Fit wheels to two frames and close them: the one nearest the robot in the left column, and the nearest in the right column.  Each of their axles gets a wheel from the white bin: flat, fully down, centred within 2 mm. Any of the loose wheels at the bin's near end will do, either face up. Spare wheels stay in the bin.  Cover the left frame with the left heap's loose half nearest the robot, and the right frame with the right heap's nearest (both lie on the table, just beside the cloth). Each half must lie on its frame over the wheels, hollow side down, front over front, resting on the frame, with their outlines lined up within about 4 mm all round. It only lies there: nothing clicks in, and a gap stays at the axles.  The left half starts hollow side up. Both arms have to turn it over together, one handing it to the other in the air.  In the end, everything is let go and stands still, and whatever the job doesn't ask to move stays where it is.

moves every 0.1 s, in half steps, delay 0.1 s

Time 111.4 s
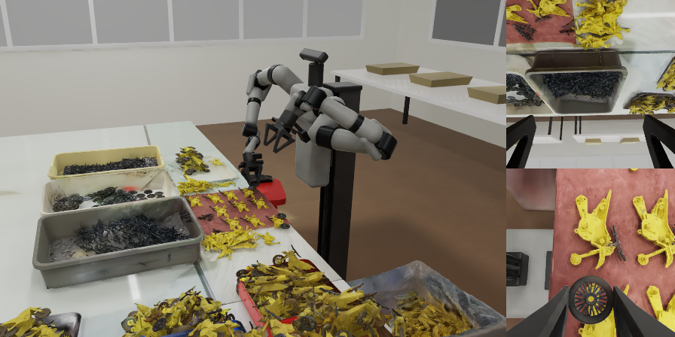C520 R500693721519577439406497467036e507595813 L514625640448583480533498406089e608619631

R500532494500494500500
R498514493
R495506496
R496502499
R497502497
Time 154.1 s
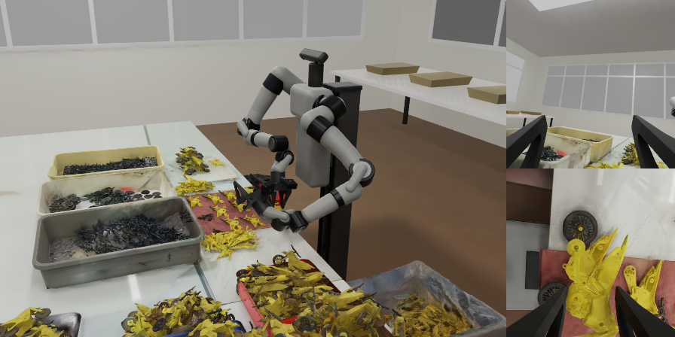C520 R523693659499594467411484457041e494636745 L490648631444437554575488565071e594645635

R503530491503514499490
R501522496501510498490
R497508497
R496506499
R496504501
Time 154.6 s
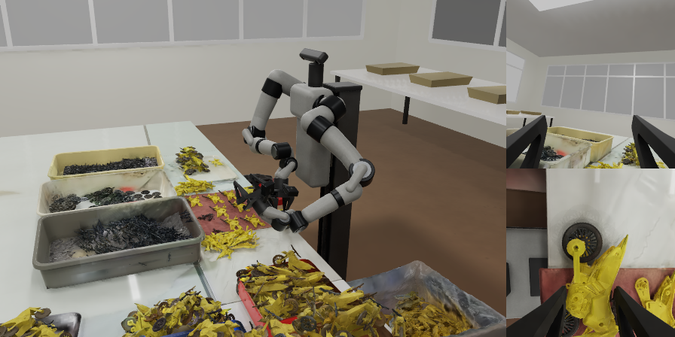C520 R524698657497595468408485464041e500643743 L490648631444437554575488565071e594645635

R494502500
R494504500
R494504500
R496504501
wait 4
R499506504502502501490
R498510506502506501490
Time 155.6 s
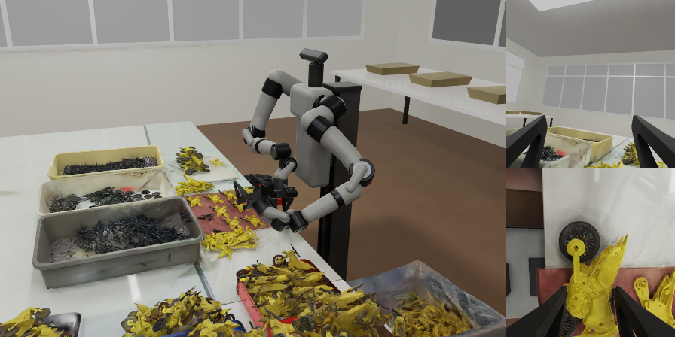C520 R524698657497595468408485465041e500643743 L490648631444437554575488565071e594645635

R497512508502506501490
R499512508502504501490
R497510508504504501490
R498510506502506501490e523524506
R499512504502506501490e527528508
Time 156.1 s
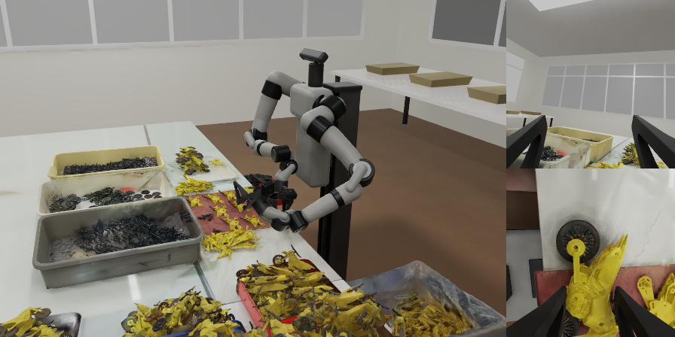C520 R523700658494595468406483469041e503646744 L490648631444437554575488565071e594645635

R512508502
R512502502
R506498502
R503500503
R504500501
R504498501
R504498501
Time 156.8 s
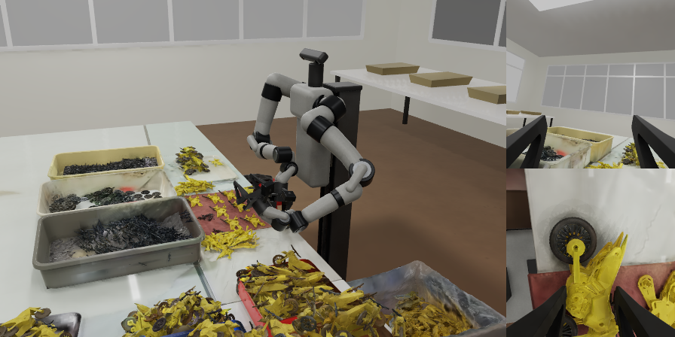C520 R523702658493595469406483471041e506649745 L490648631444437554575488565071e594645635

hold
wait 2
R502500501500502500490
R504500501
hold
hold
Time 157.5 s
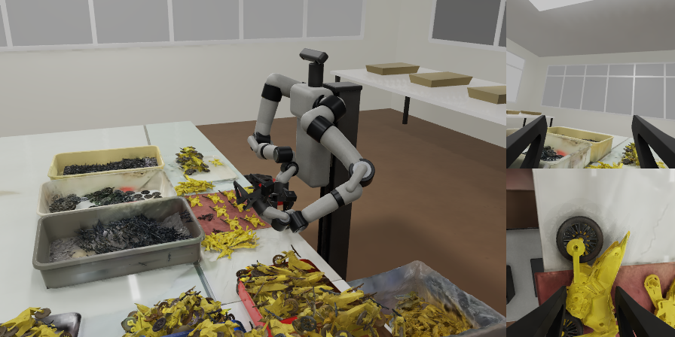C520 R524702658494595470405485471041e507650745 L490648631444437554575488565071e594645635

R496498499
R496498499
hold
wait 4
R500488500
R500478500
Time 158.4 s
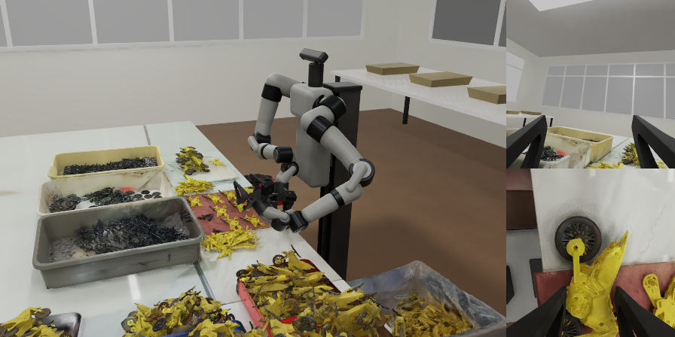C520 R524701659493595470405484472041e506650745 L490648631444437554575488565071e594645635

R497470501498496499490
R493468506498490499490
R488468510496484501490
R488478521498480499490
R487482525498478499490
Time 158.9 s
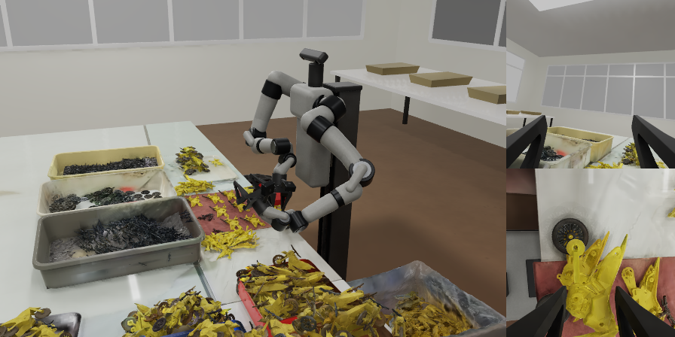C520 R522693659495594466408482466040e500644746 L490648631444437554575488565071e594645635

R485478522498478499490
R486484520500484500490
R489490517500488500490
R502498513501492498490
R503504510
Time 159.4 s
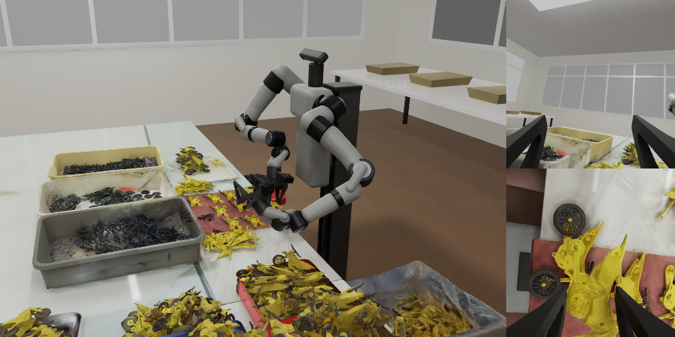C520 R518688662499593462413480454040e491632751 L490648631444437554575488565071e594645635

R504506506
R507504505
R506506507
R506506507
R505504504
hold
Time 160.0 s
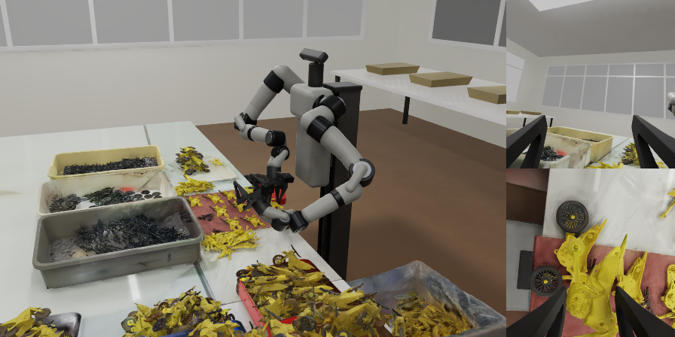C520 R519688663500593463414481453040e490631751 L490648631444437554575488565071e594645635

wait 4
R507506494502502501490
R511512487504506501490
R518522479506512500490
R528522465504514499490
R521526472502516501490
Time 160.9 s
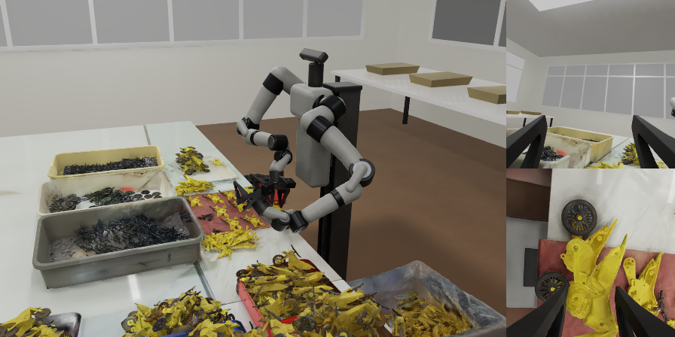C520 R522693662499595468412484456040e494636748 L490648631444437554575488565071e594645635

R512526479499518502490
R502522488499514502490
R498514493500510500490
R492502493499506502490
R492498493
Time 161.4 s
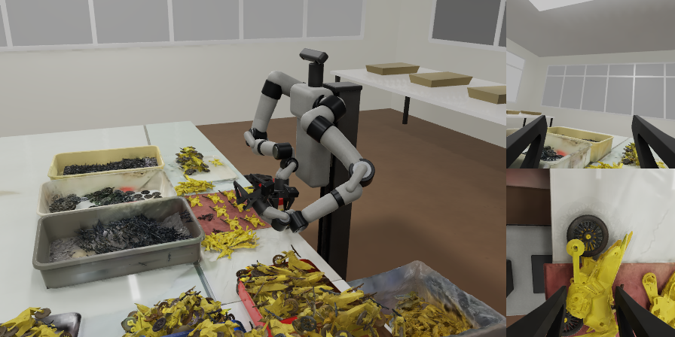C520 R525699659497595470407486465040e502646744 L490648631444437554575488565071e594645635

R492496493
R491496495
R491496495
R491496495
R495498496
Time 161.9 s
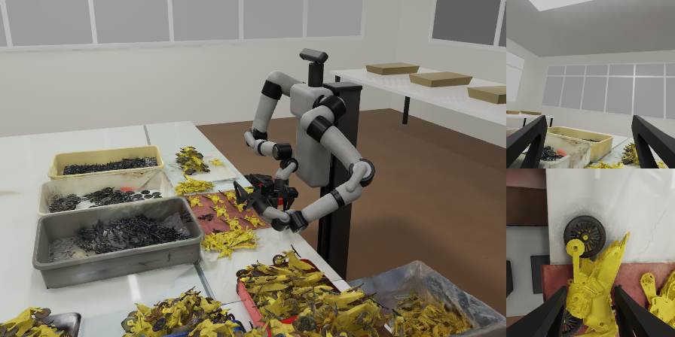C520 R524699659496595469407485466040e503646744 L490648631444437554575488565071e594645635

hold
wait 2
R499500497499506502490
R499500496499512502490
R505506498500510500490
R506510500500508500490
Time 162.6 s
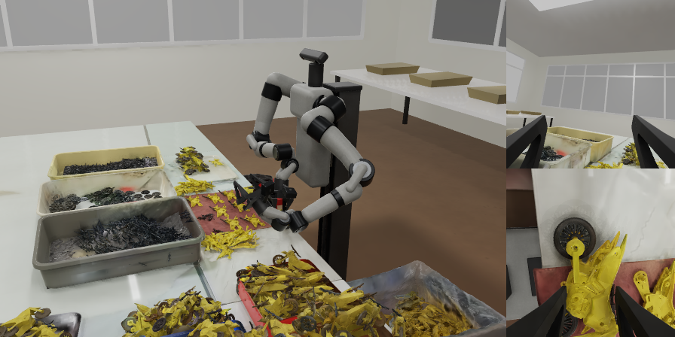C520 R523699658492595469406483471040e505649744 L490648631444437554575488565071e594645635

R504510501
R504504501
hold
R504498499
R504498499
R503498499
hold
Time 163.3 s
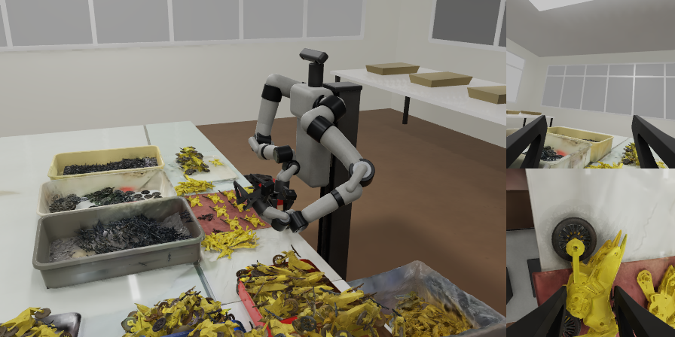C520 R524700658491595470405482474040e508651744 L490648631444437554575488565071e594645635

hold
hold
R501498496
R502498494
R502498494
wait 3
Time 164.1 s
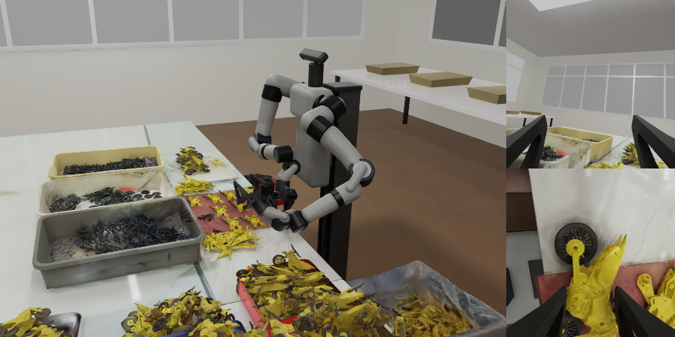C520 R524700657491595469405483474040e508650743 L490648631444437554575488565071e594645635

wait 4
R498504499
R496508499
R496510499
R500510500
R501508503e511510506
R501504503e511510506
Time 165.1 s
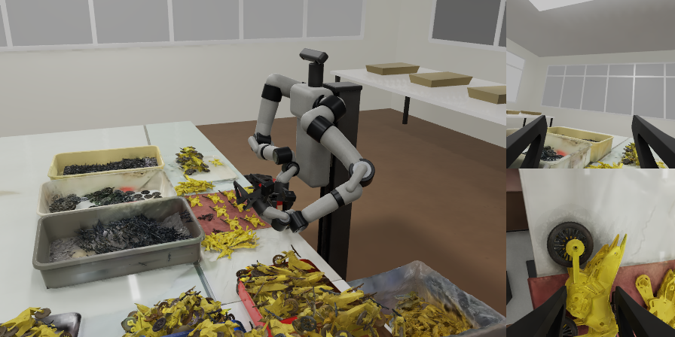C520 R522701657490595470405482474040e507650743 L490648631444437554575488565071e594645635

R508500503
R506500502
R506498502
R506498502
R506500502
R504500501
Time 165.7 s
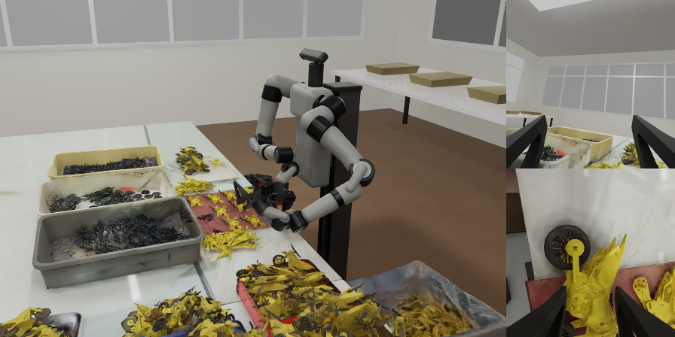C520 R523701656490595469405482475040e509651743 L490648631444437554575488565071e594645635

hold
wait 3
R503504503
R504506506500502500490
R504506506
R498504506
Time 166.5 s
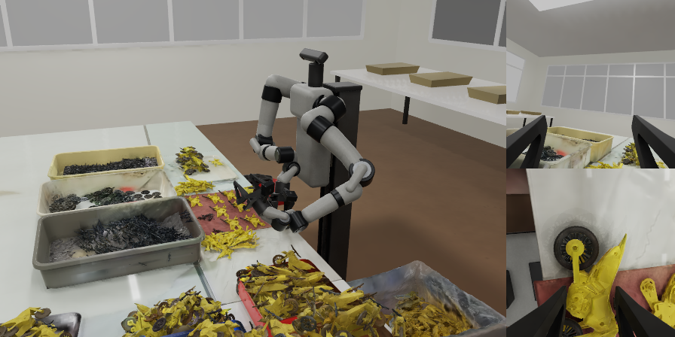C520 R525701657492595469405484474040e509652743 L490648631444437554575488565071e594645635

R492502504
R493500502
R493500502
R493500502
R496502501
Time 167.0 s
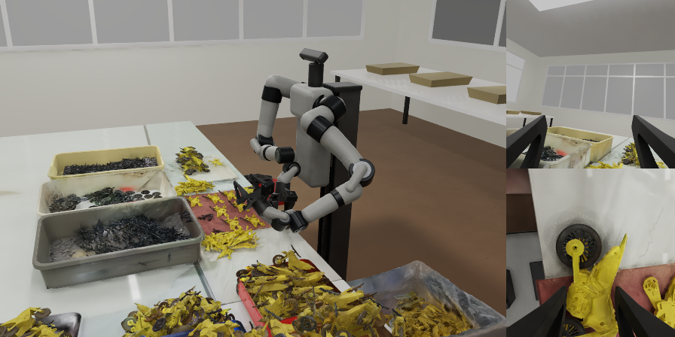C520 R525702657492595469405483475040e510652744 L490648631444437554575488565071e594645635

hold
hold
hold
R498502499
R496502501
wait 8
R498500499
hold
hold
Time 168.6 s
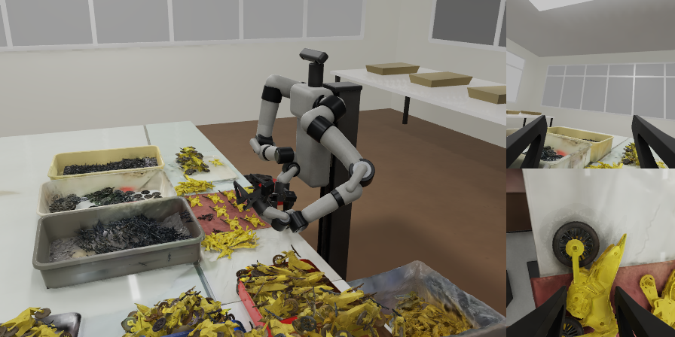C520 R523702657490595469405482475040e509652744 L490648631444437554575488565071e594645635

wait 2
R498498499
R498496499
R498496499501502498490
R498498499
R497498497
R501498498
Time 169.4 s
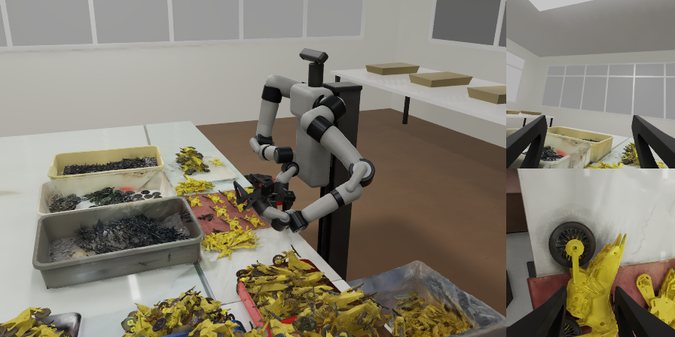C520 R523701657491595469405482475040e509652744 L490648631444437554575488565071e594645635

hold
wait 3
R501500498500502500514
R500500500500500500507
hold
hold
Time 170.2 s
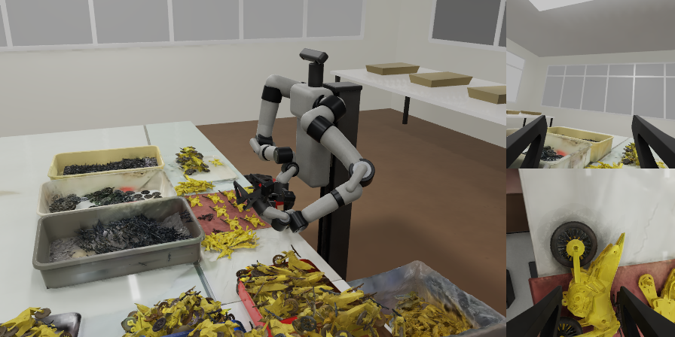C520 R523702657491595469404483476048e509652744 L490648631444437554575488565071e594645635

hold
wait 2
R501484498500496500500
R501468498500490500500
R492448504499482504500
R492432510497474503500
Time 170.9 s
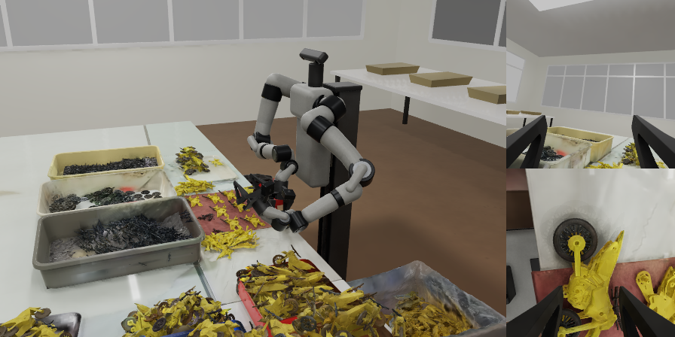C520 R523698658493595470406484471047e505647744 L490648631444437554575488565071e594645635

R488426526499468502508
R480432544501466503508
R478438543501468503510
R477446540501472504506
R482460532501480503506
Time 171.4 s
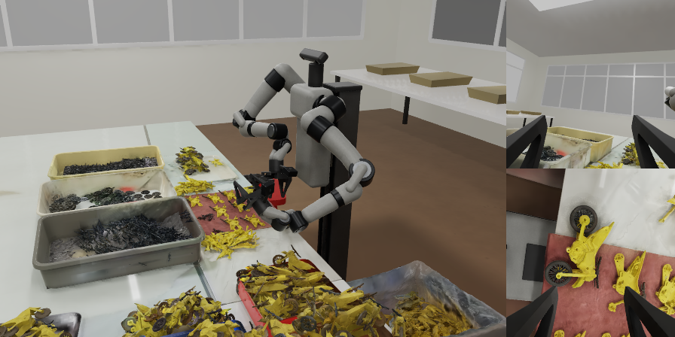C520 R521680664502594467417483447057e488625748 L490648631444437554575488565071e594645635

R488472526504484501500e476414519
R495488513502492501500e487446506
R495494507
hold
hold
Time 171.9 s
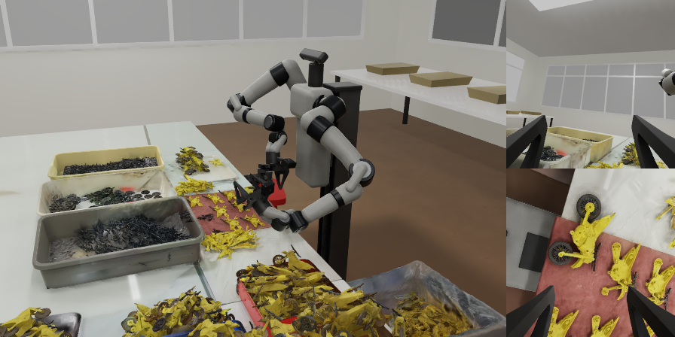C520 R519675668504595468422483439061e483611751 L490648631444437554575488565071e594645635

hold
hold
hold
hold
hold
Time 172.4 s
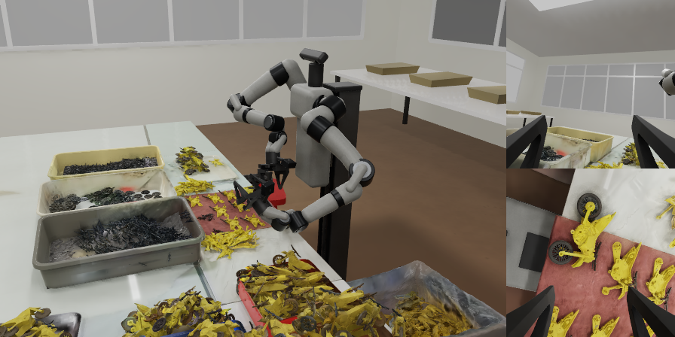C520 R519675668504595468422483439061e483610751 L490648631444437554575488565071e594645635

hold
hold
hold
hold
hold
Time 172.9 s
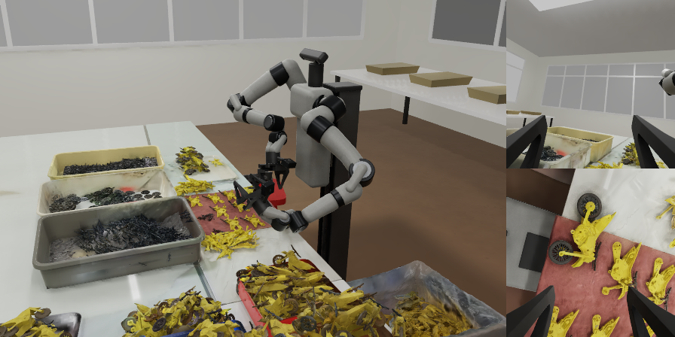C520 R519675668504595468422483439061e483610751 L490648631444437554575488565071e594645635

hold
hold
hold
hold
hold
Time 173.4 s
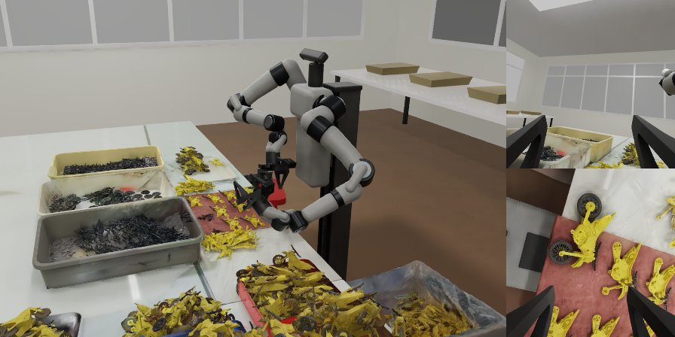C520 R519675668504595468422483439061e483610751 L490648631444437554575488565071e594645635

done
